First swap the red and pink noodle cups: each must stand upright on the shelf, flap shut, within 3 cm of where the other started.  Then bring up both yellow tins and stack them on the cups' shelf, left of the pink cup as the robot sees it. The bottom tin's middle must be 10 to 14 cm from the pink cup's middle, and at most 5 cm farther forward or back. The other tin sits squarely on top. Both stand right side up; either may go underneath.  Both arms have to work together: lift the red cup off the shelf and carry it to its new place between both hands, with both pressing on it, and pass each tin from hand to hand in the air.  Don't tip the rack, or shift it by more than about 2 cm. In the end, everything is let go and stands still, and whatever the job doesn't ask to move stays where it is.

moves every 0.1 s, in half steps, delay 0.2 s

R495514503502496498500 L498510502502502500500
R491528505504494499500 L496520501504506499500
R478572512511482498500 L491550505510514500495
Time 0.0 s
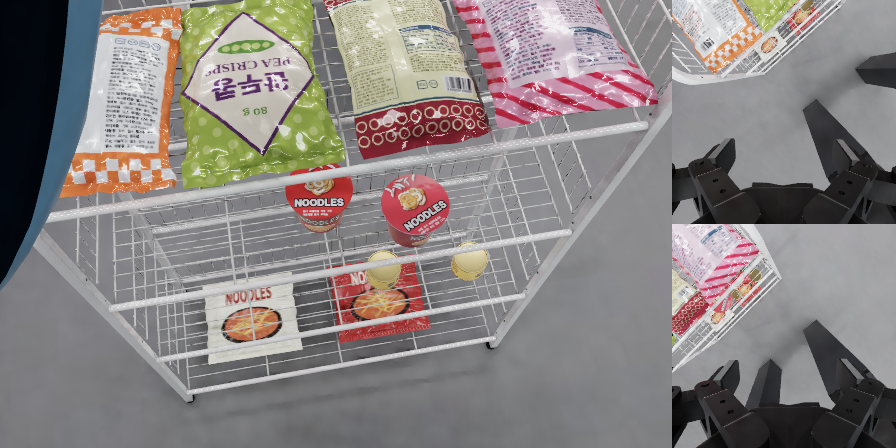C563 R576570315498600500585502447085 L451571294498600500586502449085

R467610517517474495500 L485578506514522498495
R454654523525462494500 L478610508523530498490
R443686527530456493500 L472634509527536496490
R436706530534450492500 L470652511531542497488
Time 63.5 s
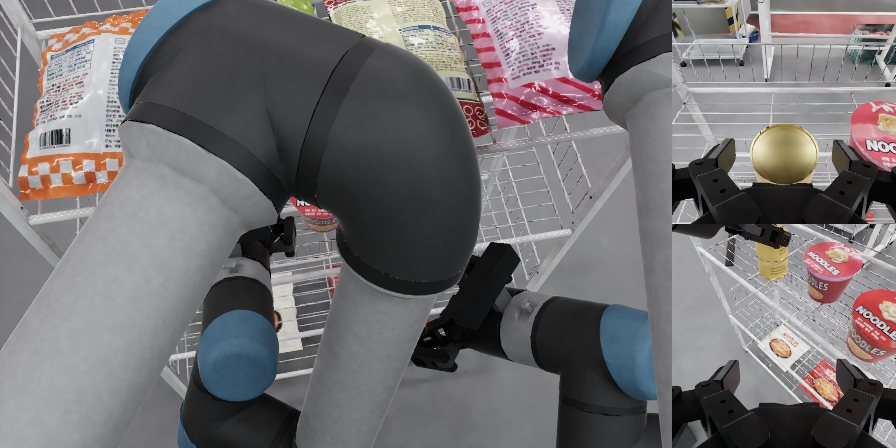C563 R522690320442570542558500582085 L464694353486555582599500517085

R500500502 L501496496
L502492490
L505482472
L507470457
L501462425498512502500
L491454397494524501500
L478456379490538500500
L468460367486548500500
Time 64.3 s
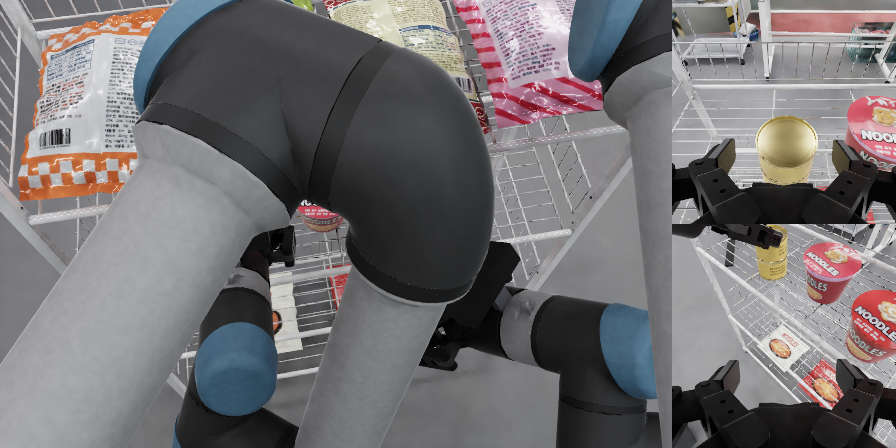C563 R522690320442570542558500582085 L465692349486555582599500516085

L469468383488546500500
L472476404490540498500
L482482436494528499500
L488488461496518499500
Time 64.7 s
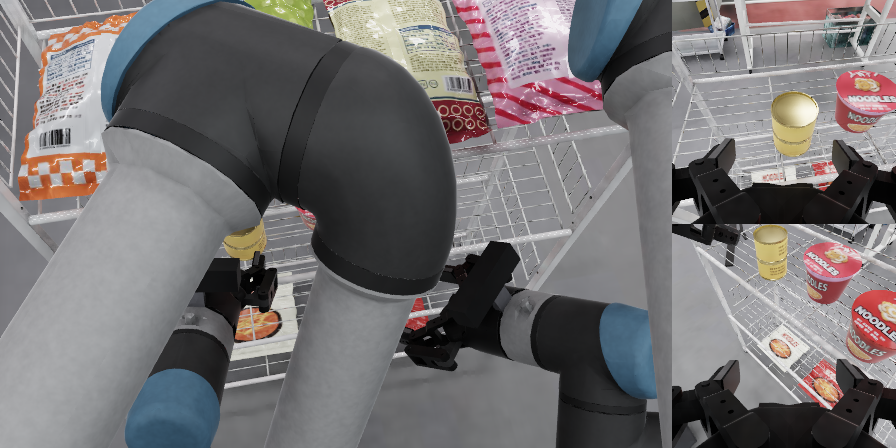C563 R522690320442570542558500582085 L461687333501560580600501499085

L495492479498510500500
L498496489
L499496496
hold
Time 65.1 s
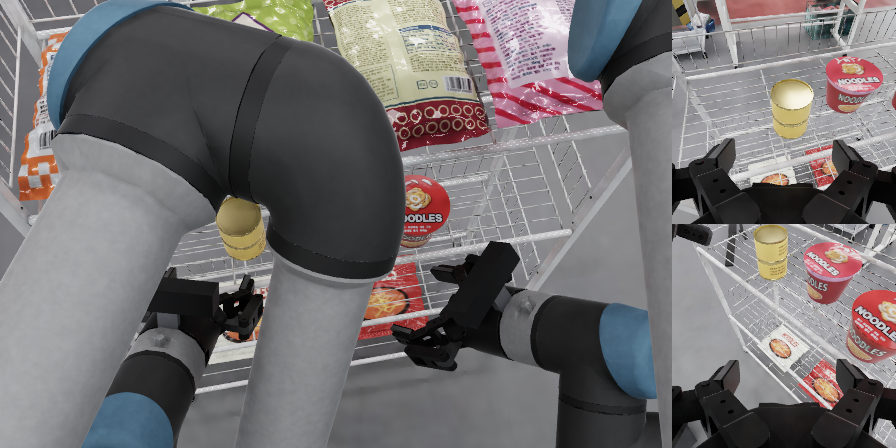C563 R522690320442570542558500582085 L459686327508562578599500489085

hold
hold
hold
hold
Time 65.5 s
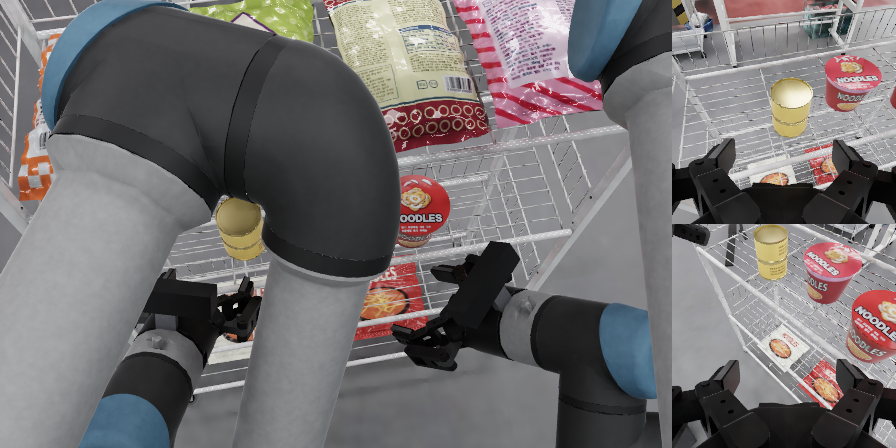C563 R522690320442570542558500582085 L459686327509562578599500489085

hold
hold
hold
hold
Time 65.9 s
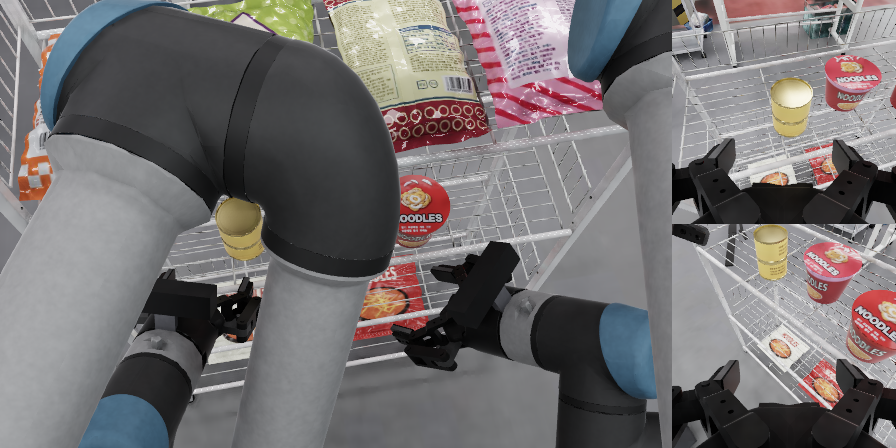C563 R522690320442570542558500582085 L459686326509562578599500489085

hold
hold
hold
hold
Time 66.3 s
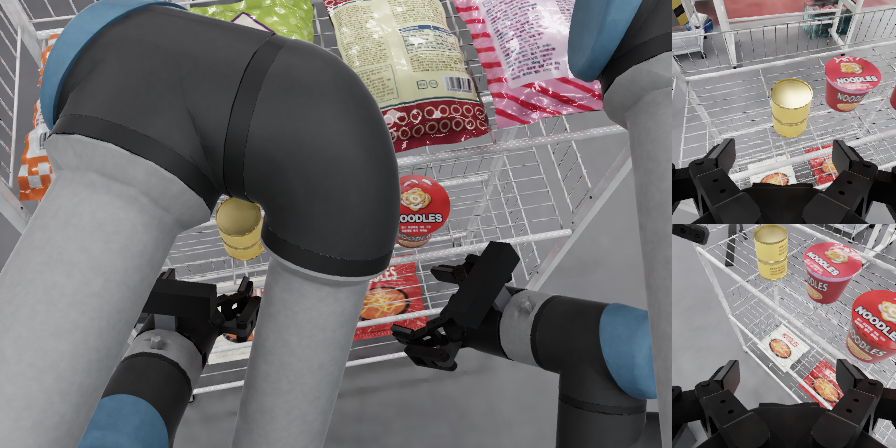C563 R522690320442570542558500582085 L459685326509562578599500489085

hold
hold
hold
hold
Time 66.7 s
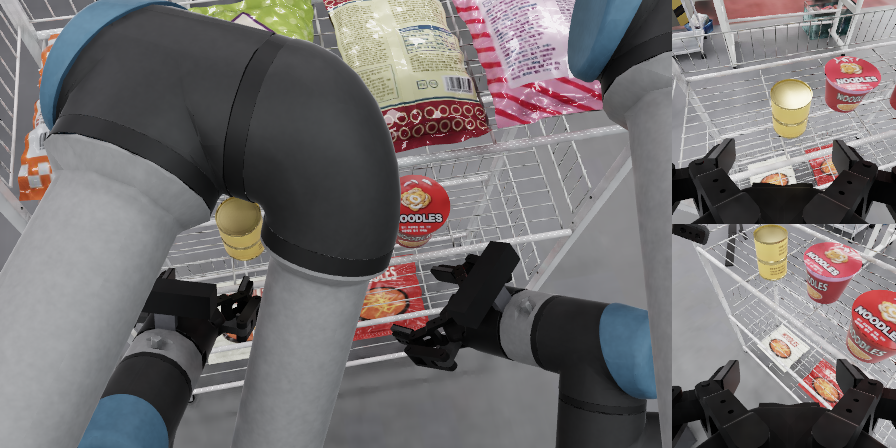C563 R522690320442570542558500582085 L459685327509562578599500489085

done
